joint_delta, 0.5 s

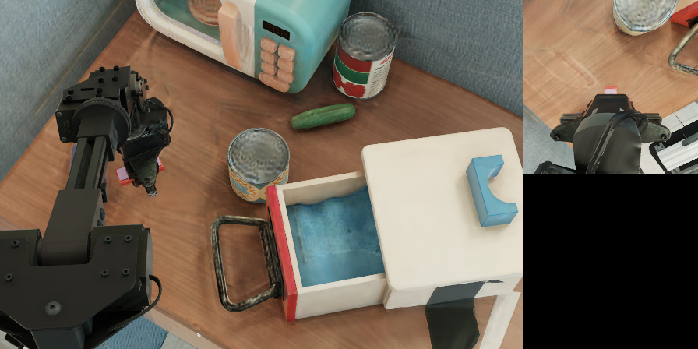R joints 36 15 19 -1 54 67, 259 186 58, 1 0 -100, -55 -83 -1, 15. Camera 4 -131 853, 36 23 -90, 54 -84 0

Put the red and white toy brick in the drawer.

R363385534504572334485
